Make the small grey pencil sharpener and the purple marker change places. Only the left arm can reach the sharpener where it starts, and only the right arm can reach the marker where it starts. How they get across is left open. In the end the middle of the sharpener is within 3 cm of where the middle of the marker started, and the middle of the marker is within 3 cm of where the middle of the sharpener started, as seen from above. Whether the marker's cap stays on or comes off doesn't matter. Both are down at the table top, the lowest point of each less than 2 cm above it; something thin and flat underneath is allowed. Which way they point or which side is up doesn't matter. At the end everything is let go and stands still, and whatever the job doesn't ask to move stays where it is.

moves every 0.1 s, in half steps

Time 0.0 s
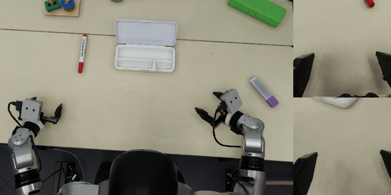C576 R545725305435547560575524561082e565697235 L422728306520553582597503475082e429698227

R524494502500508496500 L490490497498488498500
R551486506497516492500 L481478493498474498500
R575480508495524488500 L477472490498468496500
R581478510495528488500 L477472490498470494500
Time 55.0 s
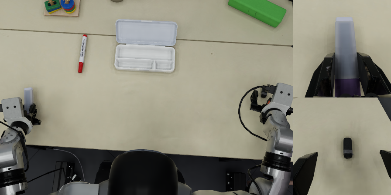C576 R593719308523565572595502468081e572687237 L406726303492565576599495514027e422689227

L439524493500492506490
L447538492498496506490
L451542492498496506490
L463538489498498506490
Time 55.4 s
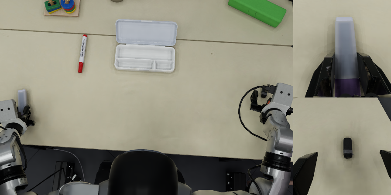C576 R593719308523565572595502468081e572687237 L400732303491564576599495516027e422690229

L475520490498498506490
L481508491496498506490
L485508487494498504490
L487510485494498502490
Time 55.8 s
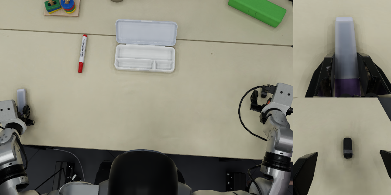C576 R593719308523565572595502468081e572687237 L399733304490562578599496515027e423691230

L487510485494498502529
L487510485494496502529
L485510485494496502524
L483510483492494503506
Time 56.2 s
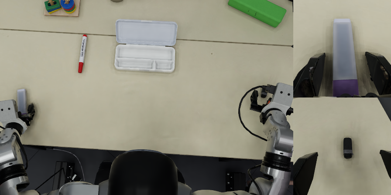C576 R593719308523565572595502468081e572687237 L399733305491562578599496514054e423691230

L486486471492496503500
L487462461492496503500
L490426455496496502528
L495398466502498504528
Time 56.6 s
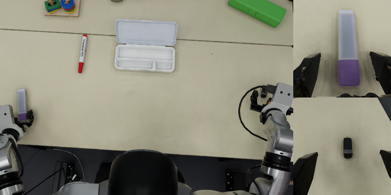C576 R593719308523565572595502468081e572687237 L399728298490566574599496516072e422687225

L495418482504500504517
L494454494
L490480499
L488488497
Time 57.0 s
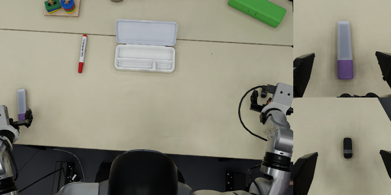C576 R593719308523565572595502468081e572687237 L400721297491565576599496516081e421684222

L488490497
L486492495
L486492495
L486492495
L486492495498496504500
L486492495498496506500
L486492495
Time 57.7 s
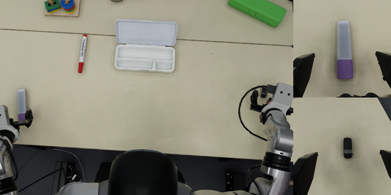C576 R593719308523565572595502468081e572687237 L400721297491565575599496516081e421684222

L488490497
L486490495
L486490497
L486492495
L486492495
L486492495
L486492495
L486492495
L486492495
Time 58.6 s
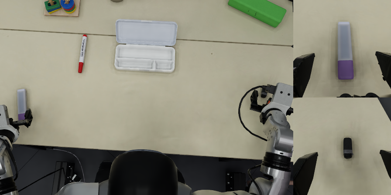C576 R593719308523565572595502468081e572687237 L399720297490565576599497516081e421684222

L488494497
L492496497
L496498498
hold
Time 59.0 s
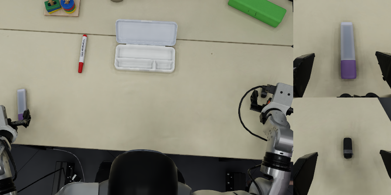C576 R593719308523565572595502468081e572687237 L398720296489565575599498517081e421683222

hold
hold
hold
hold
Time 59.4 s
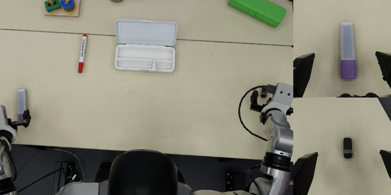C576 R593719308523565572595502468081e572687237 L398720296489565575599498517081e421683222

done
